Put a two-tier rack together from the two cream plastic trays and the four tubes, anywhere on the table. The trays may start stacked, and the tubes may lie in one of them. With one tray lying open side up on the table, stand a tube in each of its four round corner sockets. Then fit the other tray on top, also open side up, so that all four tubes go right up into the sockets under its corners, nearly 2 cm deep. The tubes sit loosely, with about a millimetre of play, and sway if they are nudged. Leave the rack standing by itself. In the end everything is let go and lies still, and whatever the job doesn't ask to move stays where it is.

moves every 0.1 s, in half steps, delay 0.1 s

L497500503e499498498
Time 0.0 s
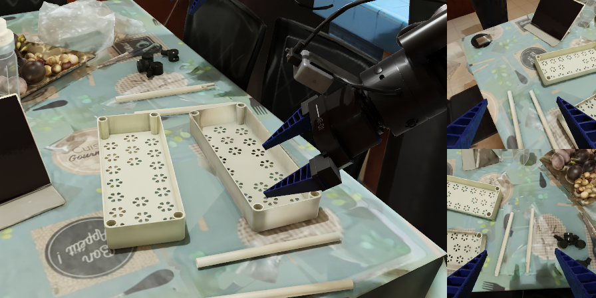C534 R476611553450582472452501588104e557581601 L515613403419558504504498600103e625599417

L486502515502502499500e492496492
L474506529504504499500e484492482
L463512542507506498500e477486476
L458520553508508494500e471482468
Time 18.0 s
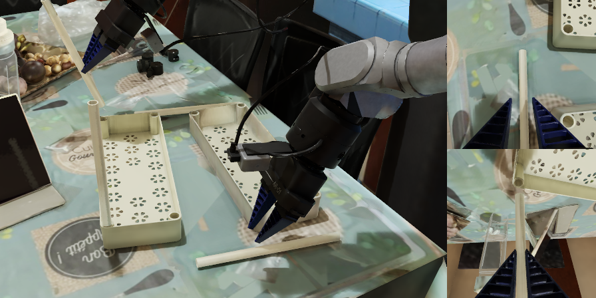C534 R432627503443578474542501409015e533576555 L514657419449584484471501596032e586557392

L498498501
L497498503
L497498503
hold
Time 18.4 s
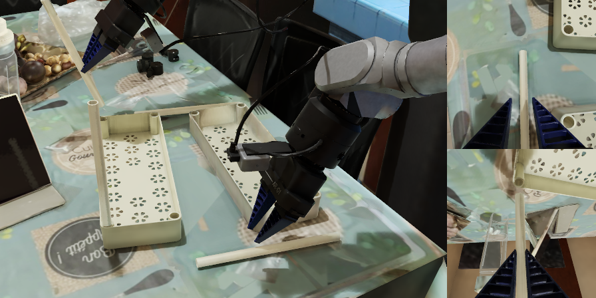C534 R432627503443578474542501409015e533576555 L514657419449584484471501596032e586557392

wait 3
R502512500 L500508502
R505524503 L500516502
R509536504 L501532502
R510540502 L504542501500502500500
R504532499 L506542499
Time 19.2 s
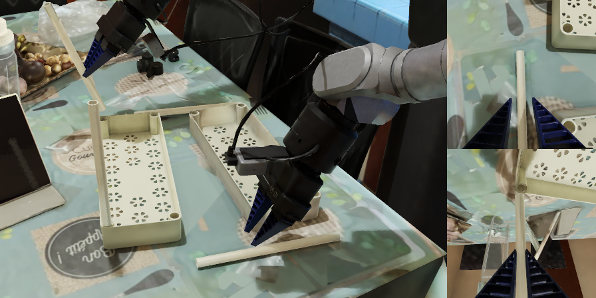C534 R432631504443578474541500409015e534577556 L513660420447584484472500596032e585560393

R501526496 L507538498
R496516493 L504526499
R490510489 L504518499
R498508493497500505490 L503508497500500498468
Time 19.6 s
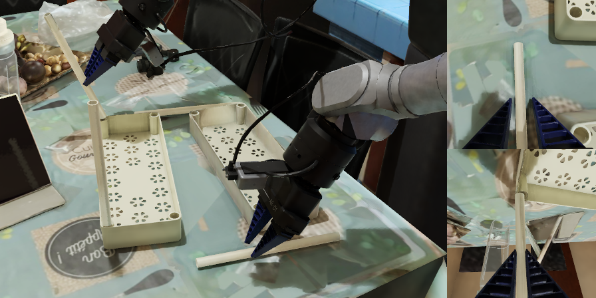C534 R431635504443578474542501409015e535578555 L513666420447584485473500596032e585564395

R505508497495500511490 L504506499500500498468
R516510504491500518490 L502502499500498500482
R521504507487500526490 L503502497500498500486
R526508511487498526490 L502502499500500500486
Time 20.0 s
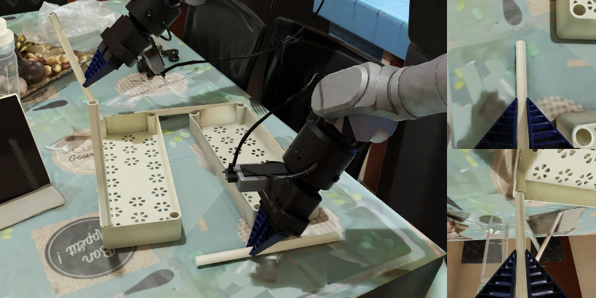C534 R432636504435570471541500409015e539583558 L513667420447584485472500596014e585564395

R525506508490498522490 L502502499500500500486
R522510510491500518490
R521514505492500515490
R516524502494500507490
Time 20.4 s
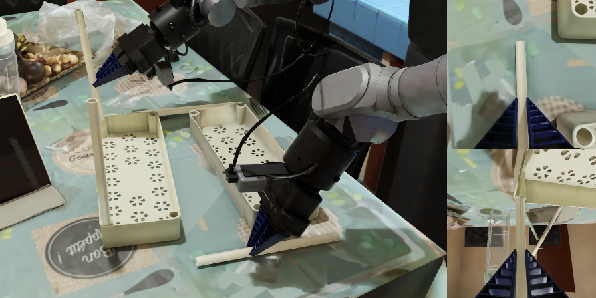C534 R436637506425556466542501409015e549593564 L513667420447584485472500596014e585564395

R508528500
R506526499
R506524499
R505516497e499498504
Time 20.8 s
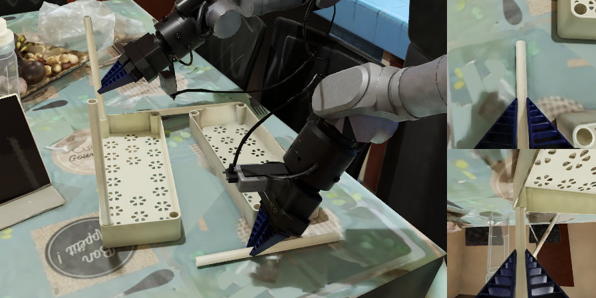C534 R437640507423554465542500409015e552595564 L513667420447584485472500596014e585564395

R504512499e497498505
R506512499
R506510499
R506510499
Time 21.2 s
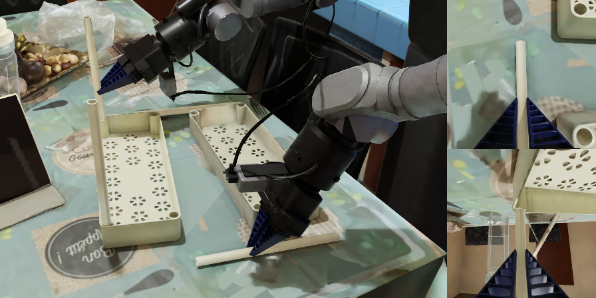C534 R437641506423553465542500409015e552595564 L513667420447584485472500596014e585564395

R506512499
R504510499
R504510501
R504510501502500500532 L500490500
R504508501502500500532 L500480500
R504504499500500498525 L495458503502498500490
R497488495498500501506 L488438505504494499490
R502482500 L475424510516480500490
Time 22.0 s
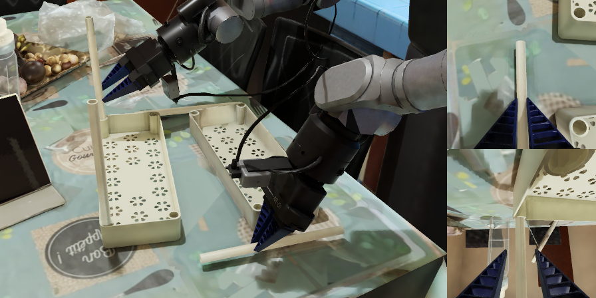C534 R438643507424555465541500409045e552595565 L515662420449585485470499595014e585560394

R511480507 L466418514525466498490
R523476516504498501500 L455418516536450496490
R532470520505496503500 L446418520544442496490
R536474521515482508487 L441418514544438496490
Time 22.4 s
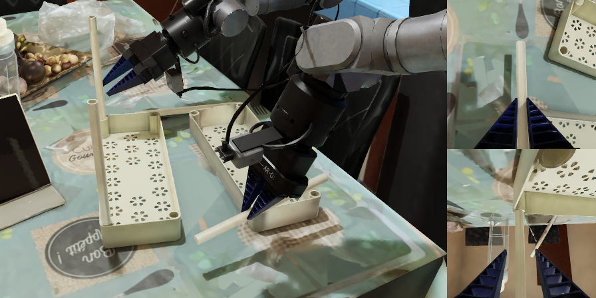C534 R442639508424554465542501409045e554596569 L510648423457590490443482580014e583552392

R540484520526472511487 L441418512544436496490
R533494527540460514493 L443424515547436495490
R531504518548450516500 L445430515547436495490
R521504524552446521500 L443446515545436495490
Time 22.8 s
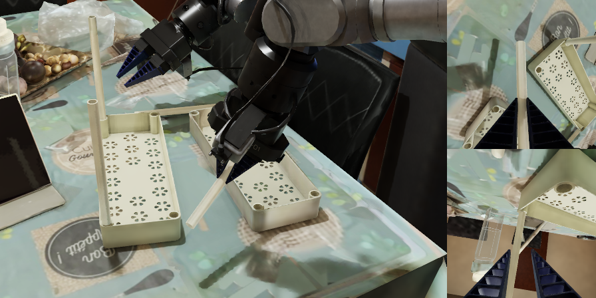C534 R449637513429557460561524425033e554590583 L500634426464593503413466535014e581548393

R525506516551444521500 L444460517547436495490
R524508518551446519500 L447472516547436493490
R524508518553446519500 L447480514547436493490
R522506518553444519500 L449486514547436493490e488530516
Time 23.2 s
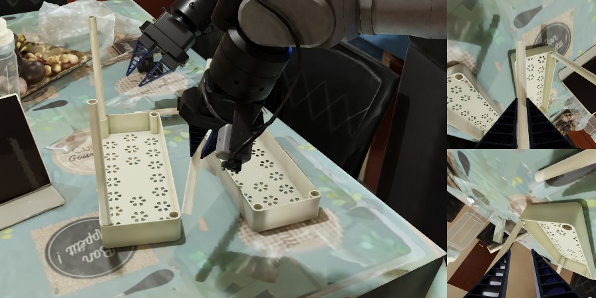C534 R454639517437564456578554468033e545573595 L490626430465592518407468479014e578550396

R524508518553444519500 L449486514547436493490e492530515
R521510522551444519500 L453492517545440493490
R526512521551444517500 L453494517541446494490
R523512524553446519500e483462494 L463506516530460497490
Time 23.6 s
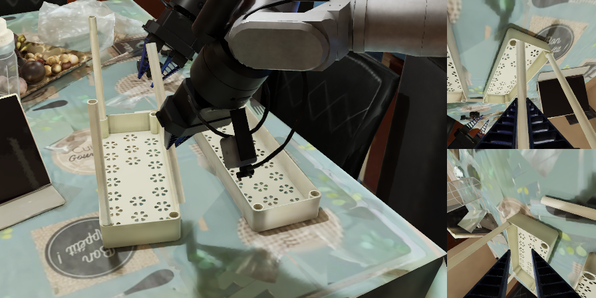C534 R460642522446573458571566524033e537558596 L481625433459586531427489433014e576555398

R526516521551446519500e489476493 L469514515519472498490
R529518517550446516500 L481516512511486499490
R526516521551446519500 L485510509506494499490
R526516521551444519500 L493504504
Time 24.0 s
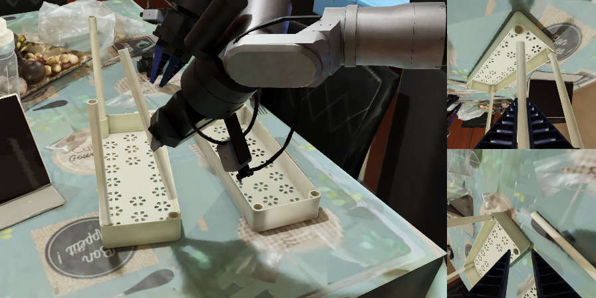C534 R465646527451581468543555571033e534551594 L476627435454582534440500420014e574559401

R528518521551444517500 L495498505
R526520519549446518500 L497496503
R528524513549446518500 L497496503
R525528508544452515500 L497496503
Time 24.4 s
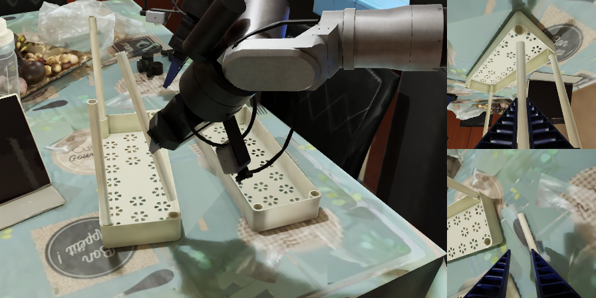C534 R470650533450584480504525597033e532549591 L475628435454582534441500419014e574559401

R518528502536458511500 L497496503
R508526500525472508500 L497498503
R503520497515484506500 L497498503
R501510496505492503500
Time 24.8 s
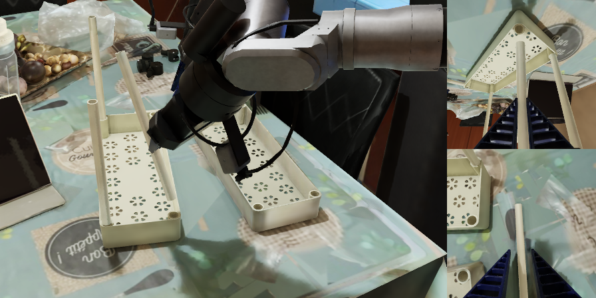C534 R473656535448584487478502598033e530550587 L475628435454582534441500419014e574559401

R501502496
hold
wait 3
R500508498 L504510499
R500516498 L507520496
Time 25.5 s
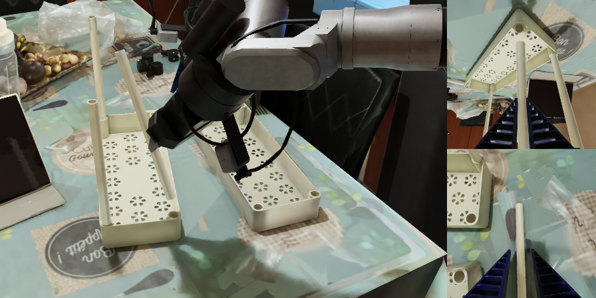C534 R473657535447584487476500597033e530551586 L475628436454582534441500419014e574560402

R500530498 L512536495
R501540496 L514542495
R502542499 L509536496
R502538499 L505526497
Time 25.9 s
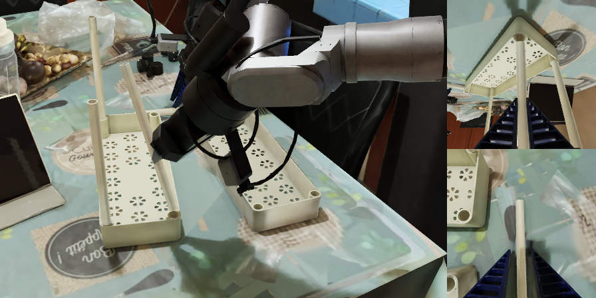C534 R473663534447584487475500597033e530555585 L476633435454582534441500420014e574562402

R502524499 L497518503
R502514499 L494514507
R500506500500498500468 L495510505501500502490
R500504498500498500468 L495506503503500505490
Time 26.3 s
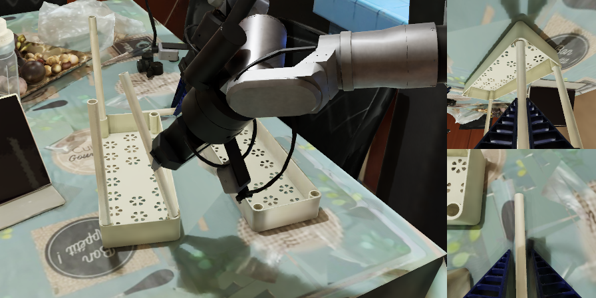C534 R473667534447584487475500597026e530558583 L475637435454582534441500420014e574564403

R500502498500500500481 L507504496511500513490
R500500500500500500487 L516502492518500521490
R502502499500500498487 L525506481518498521490
R502502499500500498487 L523506483518498521490
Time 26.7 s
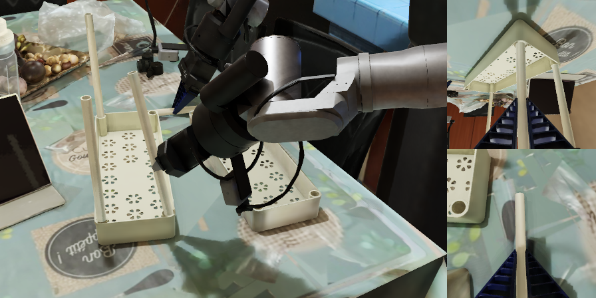C534 R473667534447584487475500597015e530558583 L476636435445573541440500420014e580569401

L523506483516498520490
L523508483516498518490
L519512488515498516490
L515516487512498511490
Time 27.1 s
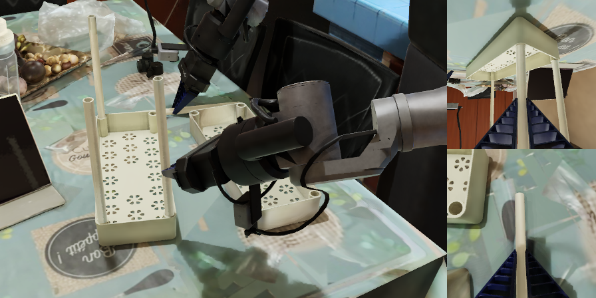C534 R473667534448584487475500597015e530558583 L480637432435558548440499420014e590577400

L511522490507498506490
L508528492
L507526496
L505522497
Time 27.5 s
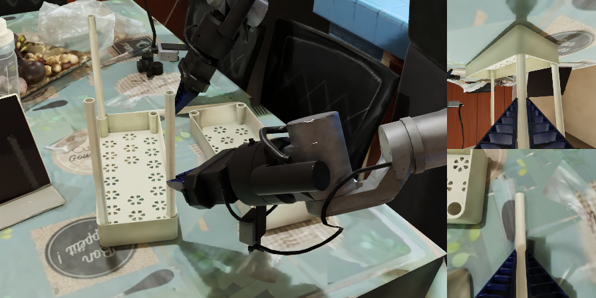C534 R473667534448584487475500597015e530558583 L482641431432553550441499420014e592582403

L503512497
L505512497
L507510498
L507510498
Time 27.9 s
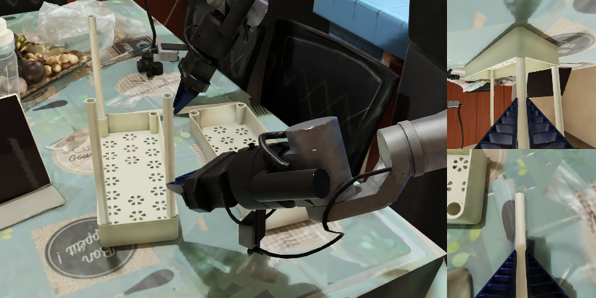C534 R473667534448584487475500597015e530558583 L481641431431553550441500419014e592583404

L507510498
L507510498
L507510498
L507510498
R500490500 L505510497500500498531
R500480500 L505508497500500498531
R496456499498504500490 L504502499500500498524
R490436500496508499490 L500492502500502500505
R486424488487522493490 L505488495
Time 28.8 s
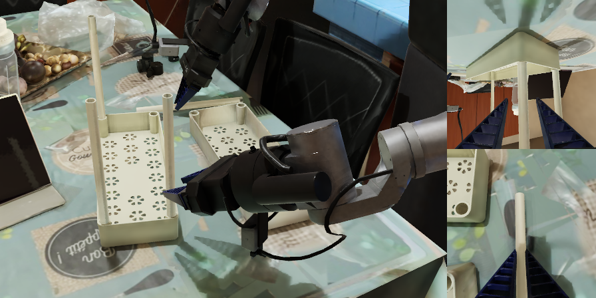C534 R474662534449585487477501597015e530555584 L482643431432553550441501419044e592583403

R484420482481534487490 L510484492
R478416472472548479490 L522476485498502501500
R477416470465560473490 L533470481493504502500
R469414468465566475490 L543474484481516503500
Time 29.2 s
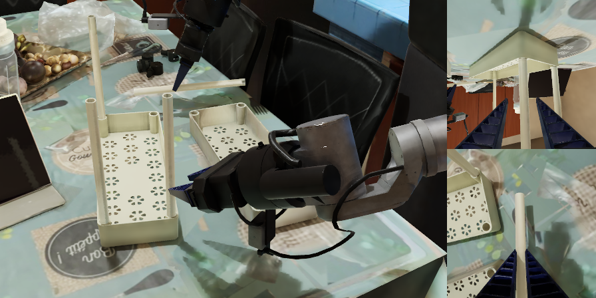C534 R474648529459590486507518598015e529546585 L486640428433554550440499420044e596581400

R470418470465566473490 L547482495470528505500
R475424467464564471490e498494500 L550492508457540506500
R472428470464566472490e500498500 L551502517447548507500
R476448471464566471490 L548502524444552509500
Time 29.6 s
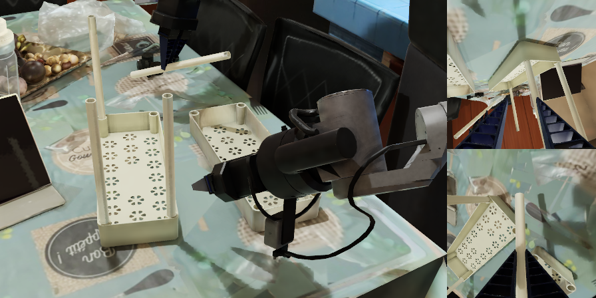C534 R470633522472593479556534575015e528542585 L496638427442565548424478438044e601573393

R479462470464566471490 L547502526442554508500
R480474472464566471490 L548504524443554506500
R480482472464564471490 L548502524443554506500
R480486472464564469490 L550504525442552508500
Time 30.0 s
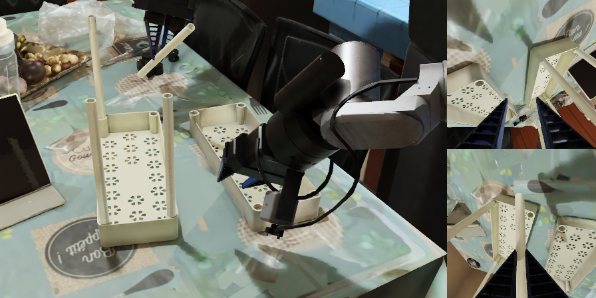C534 R467626515480592466590531530015e528544584 L506640430454581536411457485044e600564389

R481486470464564469490 L549506527444554509500
R481490470467560473490 L553510527445554507500
R484496471471554476490 L551510525443552506500
R488506474478538480490 L555510528443552506500
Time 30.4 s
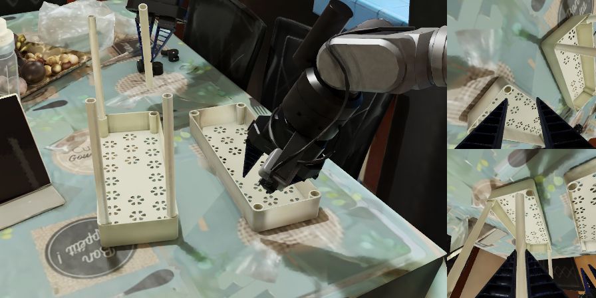C534 R463625509480586452597511480014e528547584 L517642433459590514418457538044e598559388

R489512477485526486490 L552510529445554507500
R489512485491516494490 L552514529445554507500
R492510492494508499490 L551516525445552507500
R494506499 L544520523453544505500
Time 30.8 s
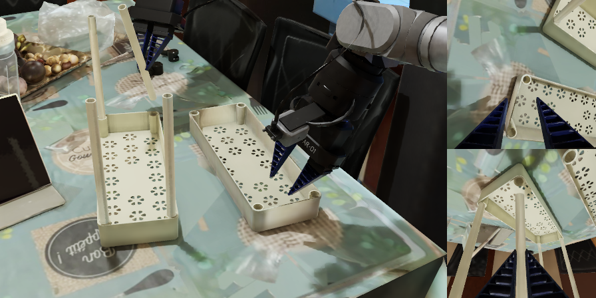C534 R462627504479582447593500464015e528550583 L527645437455589491443479579044e593562390

R496500501 L531522518460536503500
R496496501 L517520508473524502500
R496496501 L509516506485514501500
R498496501 L502508500494504501500
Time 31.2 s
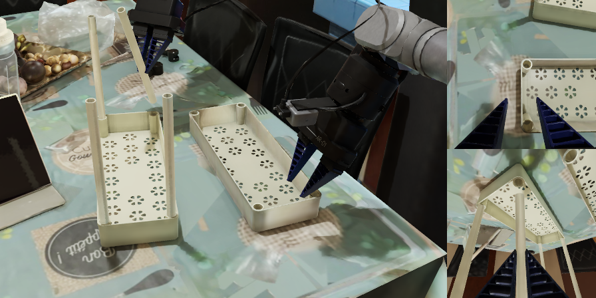C534 R461628504479582447593500463015e528551583 L532649440450584481462499593044e589569395

R498496501
L497500497
R498498501
hold
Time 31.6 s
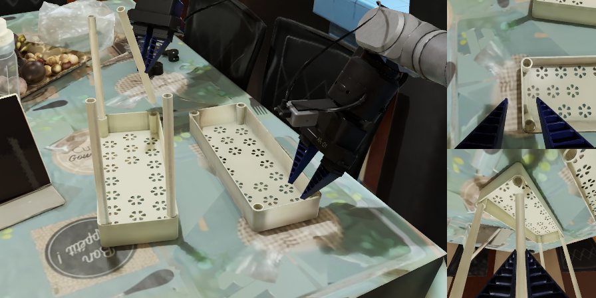C534 R461628504479582446593500463015e528551583 L533650440449584480463500593044e589570396

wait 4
R501510504 L496508499
R502520507 L492518498
R503532511 L486536497
R504538509500500498490 L487550495
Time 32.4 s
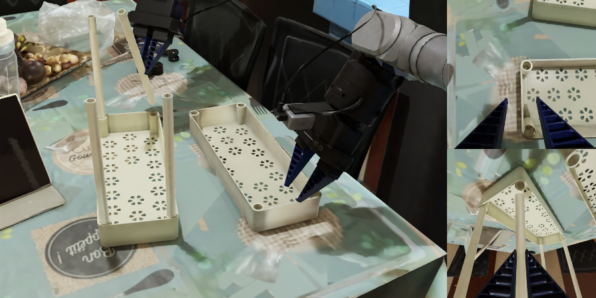C534 R461630506478582447593500463015e529553583 L531652440449584480463500593044e589570396

R503532505 L490552491
R502524499 L490552489
R499514489 L494540492
R497512487 L497528495
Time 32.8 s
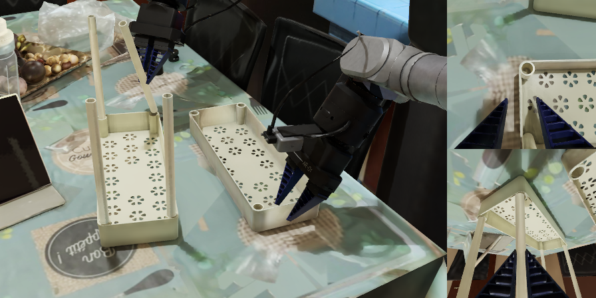C534 R461635506479582447593500462015e529556582 L528662438449584480463500593044e588574399

R499508489496500499490 L500514498500502500460
R499506494494500501490 L502506499500502500460
R504504507484500506490 L504502499500500500470
R509502515475500510490 L502502499498500500490
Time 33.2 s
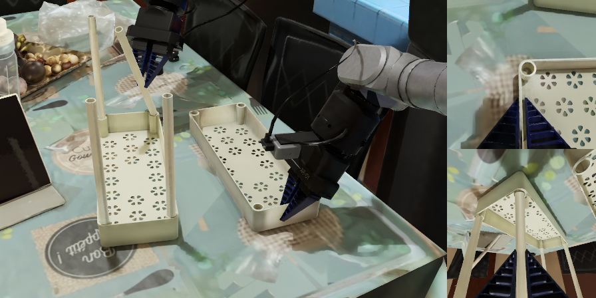C534 R461636505478579443593500463015e530559581 L527664438449584480464500593006e588575399

R512506526473502508490 L502502499
R511506523473502508490
R511506523475502508490
R511506523475502508490
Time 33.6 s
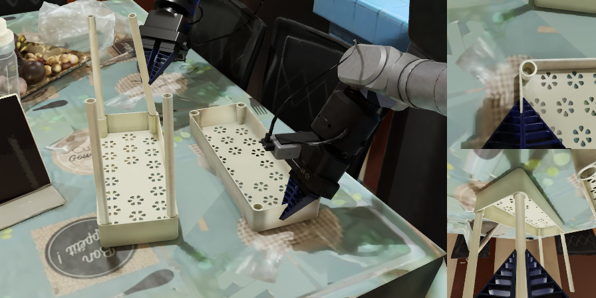C534 R462636509472565430593500463015e537567589 L527664438449584480464500593002e588575399

R510512519480502505490
R506518518483502502490
R504522509491500502490
R502526507
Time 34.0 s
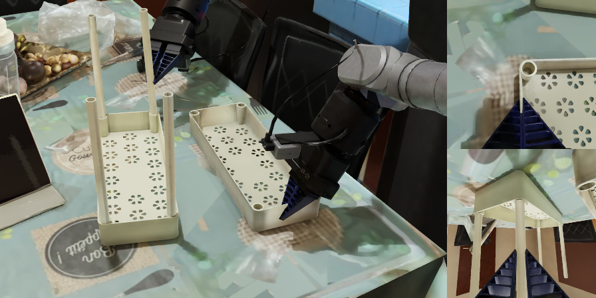C534 R464638512469554422593500463015e543575590 L527664438449584480464500593002e588575399

R503524503
R505526503
R505520503
R505516503
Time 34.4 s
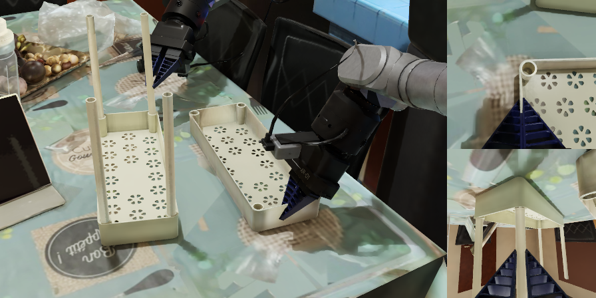C534 R463640513468553421593500463015e543578588 L527664438449583480464500593002e588575399

R506512501
R506510501
R506510501
R506510501
R506510501
R506510501
R506510501500500498532 L500494498
R506510501500500498532 L500486498
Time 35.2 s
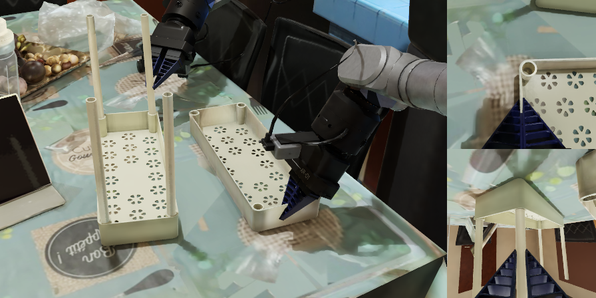C534 R464641513468553421593500463018e543578587 L527664438449584480464500593002e588575399

R506504501500500500525 L497464497
R501492496498500501506 L490446498502500500498
R501488504 L476420498507502504498
R501482513 L470404497509504504498
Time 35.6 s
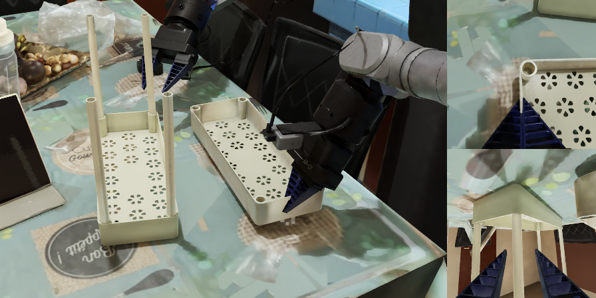C534 R465642513469554421593499463045e544578588 L528657437451585480464501593002e588570397

R504472524 L459386490513504507498
R509464531 L453378490516506510498
R509450531491500504500 L448372485516506510498
R508440525486500507500 L452372486517506508498
